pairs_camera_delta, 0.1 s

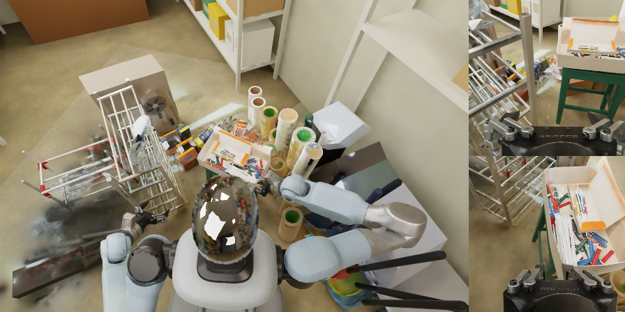R 104 139 1262, -38 7 92, 57 -76 30, 27. L -335 222 1205, 26 -32 91, 95 27 -17, 104. Camera 1708, 1 -56 -83

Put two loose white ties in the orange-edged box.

R: position x=+28 y=-16 z=+6 rotation rx=+0.6 ry=+4.4 rz=-2.3 grip=-1
